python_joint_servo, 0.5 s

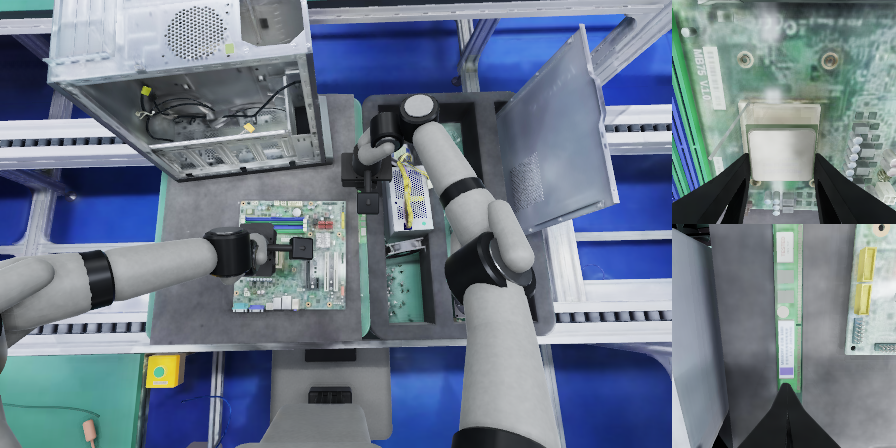R joints -56 12 -47 -44 -40 -73 -79, 516 -95 32, -21 0 -98, 1 100 0, 0. L joints -88 36 -109 -108 43 43 -24, 367 120 33, 0 0 -100, -100 0 0, 39. Torso joints 671. Base. Camera 260 -39 770, 23 1 -97, -1 -100 -1
right.servo_j([-0.970, 0.206, -0.819, -0.761, -0.699, -1.267, -1.377])
right.gripper.move(0.000)
left.servo_j([-1.532, 0.636, -1.894, -1.880, 0.755, 0.750, -0.412])
left.gripper.move(0.039)
torso.move(0.671)
base.move(0.000, 0.000, 0.000)

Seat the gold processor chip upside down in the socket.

left.servo_j([-1.519, 0.630, -1.897, -1.876, 0.752, 0.750, -0.400])
left.gripper.move(0.035)
base.move(0.000, 0.000, 0.001)
